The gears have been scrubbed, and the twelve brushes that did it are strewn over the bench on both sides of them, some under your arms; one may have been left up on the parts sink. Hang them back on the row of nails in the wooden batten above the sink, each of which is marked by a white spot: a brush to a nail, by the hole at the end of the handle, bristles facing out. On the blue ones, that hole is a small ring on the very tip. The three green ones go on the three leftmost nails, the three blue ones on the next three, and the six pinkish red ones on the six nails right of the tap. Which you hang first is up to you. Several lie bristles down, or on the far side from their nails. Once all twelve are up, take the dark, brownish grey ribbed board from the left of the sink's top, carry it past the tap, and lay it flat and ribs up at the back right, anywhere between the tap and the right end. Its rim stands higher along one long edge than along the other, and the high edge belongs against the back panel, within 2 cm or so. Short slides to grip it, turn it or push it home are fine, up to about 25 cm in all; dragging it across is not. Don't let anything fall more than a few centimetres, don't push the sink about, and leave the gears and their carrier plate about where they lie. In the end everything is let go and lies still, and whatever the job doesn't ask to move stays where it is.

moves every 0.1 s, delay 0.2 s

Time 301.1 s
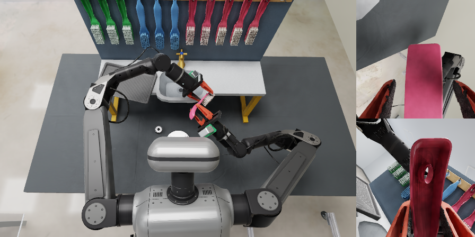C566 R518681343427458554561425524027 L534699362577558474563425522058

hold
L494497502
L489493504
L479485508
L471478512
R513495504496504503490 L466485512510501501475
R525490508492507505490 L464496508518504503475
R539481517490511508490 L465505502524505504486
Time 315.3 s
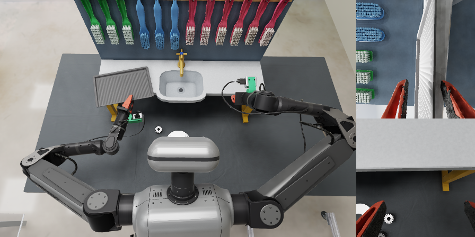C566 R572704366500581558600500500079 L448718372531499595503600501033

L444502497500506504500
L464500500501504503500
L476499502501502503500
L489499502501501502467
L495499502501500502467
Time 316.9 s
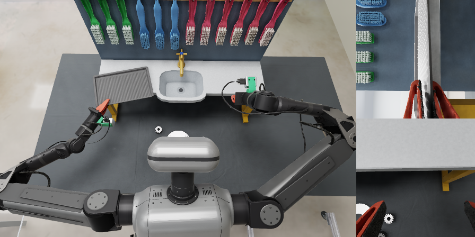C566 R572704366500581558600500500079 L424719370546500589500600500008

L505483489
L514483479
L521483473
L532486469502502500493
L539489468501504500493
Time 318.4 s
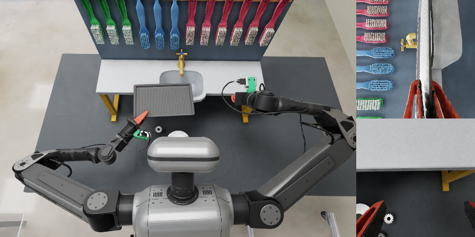C566 R572704366500581558600500500079 L473712352560503580499600497008

L563489497504505498493
L562489497504504498493
L562489498503503498493
L563490498503504498493
L564489501504504497493
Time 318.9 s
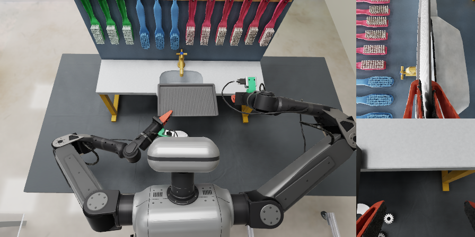C566 R572704366500581558600500500079 L499713353563504578498600497008

L563490503504503497493
L562491507503503498493
L561491510503502498493
L555492518504502498493
L551495523504502498493
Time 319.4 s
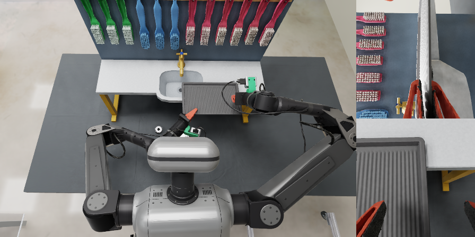C566 R572704366500581558600500500079 L526714358564504577498600497008

L536497528504502498493
L526498529503501499493
L514499527
L509499525
L505501513
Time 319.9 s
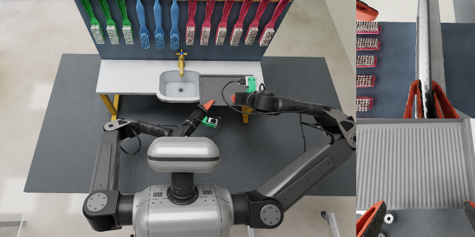C566 R572704366500581558600500500079 L544717371565502576500600498008

L502503504
L502504498
L502503498
L502501498
L502501498
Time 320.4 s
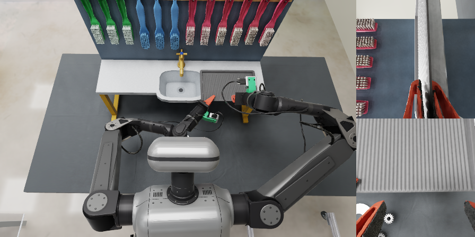C566 R572704366500581558600500500079 L545718376565500576499600500008

L502500497
L502500498
L502500498
L502500498
L502500498
L502500498
L502500498
L502500498
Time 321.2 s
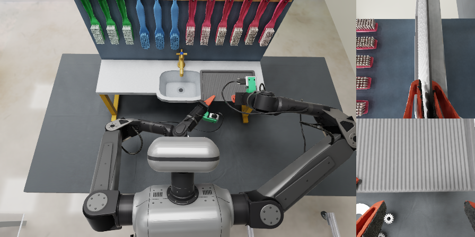C566 R572704366500581558600500500079 L545719376565500576500600501008

L502500498
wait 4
R493509497 L500500500500500500528
R486519494 L500500500500500500528
R481526492 L495499496500500500520
R479528492 L490500493
R486530496 L482501485
R493531500 L474503482
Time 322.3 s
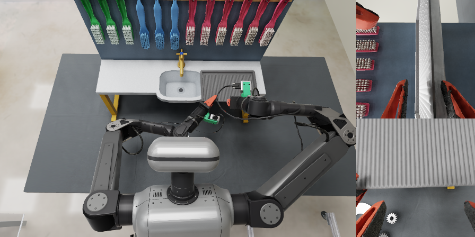C566 R568711363500581558600501499079 L546718374566499575500600501033

R499524504 L471502477
R500515506 L469502477
R500506513 L464502480
R500502519 L459502484
R499500521 L458503490
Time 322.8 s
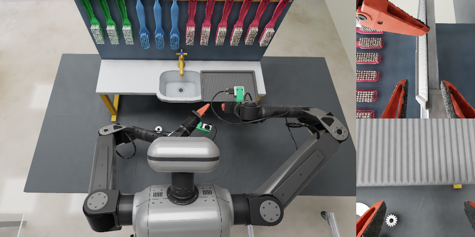C566 R565721365500582558600500500079 L536718362567499574501600500033

R499500521 L462503493
R499500521 L476502498
R499499522 L488502501
R499498522 L495501502
R499498522 L497500501
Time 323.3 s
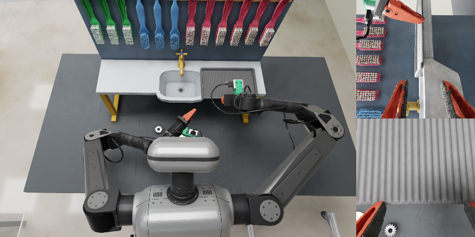C566 R566721374500582557600499500079 L522719357566500575500600500033

R498500522 L498500501
R498501522 L498500501
R498500517 L498500501
R499500517502502502500
R499501517504502502500
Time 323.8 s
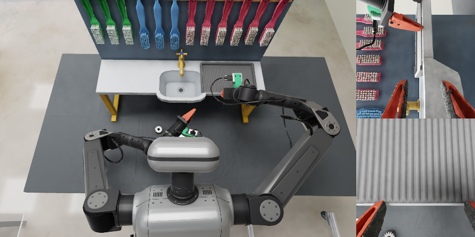C566 R566721380500583555600498502079 L522719357566500575500600500033

R499501517504502502500
R499496512505502501500
R499492508505502501500
R499481497504501501500
R500474480
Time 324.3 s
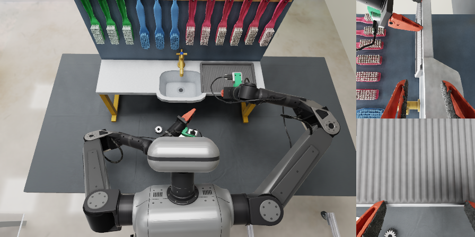C566 R565720382500583556600499501079 L522719357566500575500600500033

R505462472
R513456470
R515461475503502500500
R514468482503502501500
R509482491
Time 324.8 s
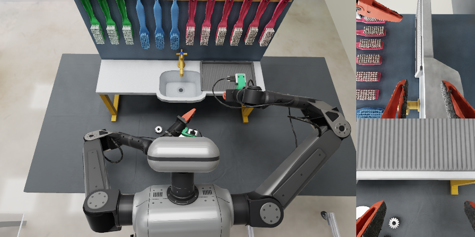C566 R566708371499583556600500502079 L522719357566500576500600500033

R506492498
R503497500
R502499500
R502499500
R502499500
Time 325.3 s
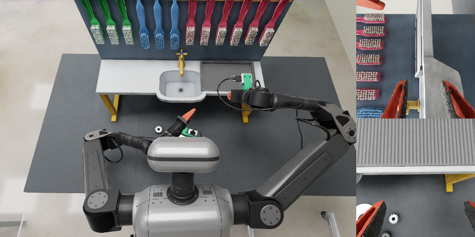C566 R568703367499582557600500501079 L522719357566500576500600500033

hold
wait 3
R495513512
R490526524
R486537530
R483541529
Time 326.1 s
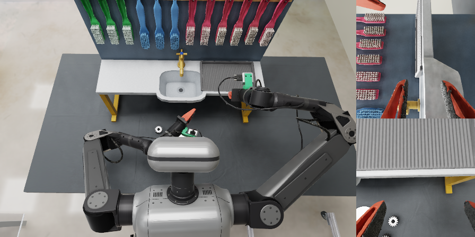C566 R569704370500581559600501499079 L522719357566500576500600500033

R487535519
R492529510
R495520504
R497514503
R497509501
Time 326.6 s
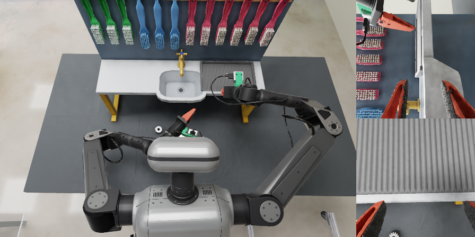C566 R565717380500582558600501499079 L522719357566500576500600500033

R498506501
R497503501
R498502501
R498501501
R498501501
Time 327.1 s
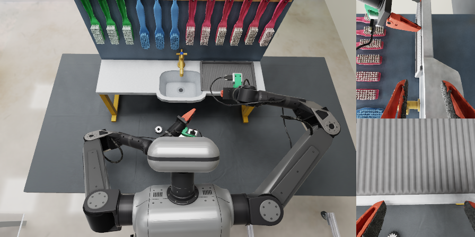C566 R565720380500582557600500499079 L522719357566500576500600500033

R498501501
R498501501
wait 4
R500500502
R500501504
R500501507
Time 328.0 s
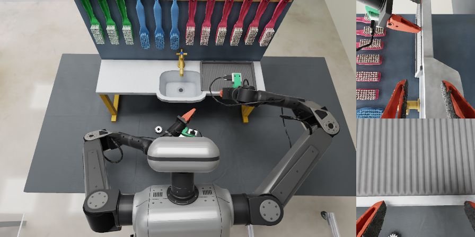C566 R564720381500582557600501500079 L522719357566500576500600500033

R500501508
R500501510
R500501511
R500502506
R500502503
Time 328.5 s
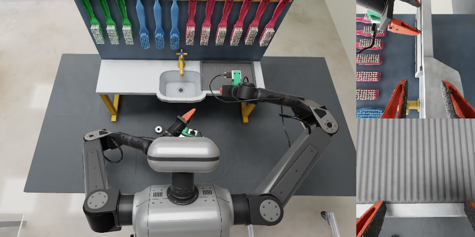C566 R564720384500582558600501500079 L522719357566500576500600500033

R500502501
R500502500
hold
R500502500
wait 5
R500498496
R500495493
R500483483
R500471473
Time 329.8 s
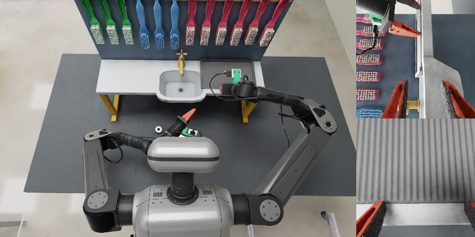C566 R564720385500582558600501500079 L522719357566500576500600500033

R503459468
R506451468503501499500
R505457475504500499500
R504465481504500499500
R504479490
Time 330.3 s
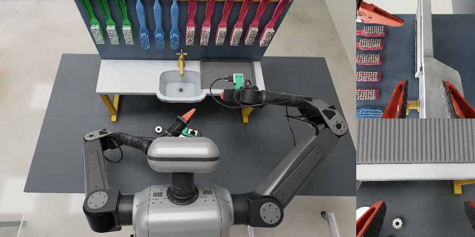C566 R563709371499583555600501501079 L522719357566500576500600500033

R504488497
R504493499
R504494499
R504494499
R504495499
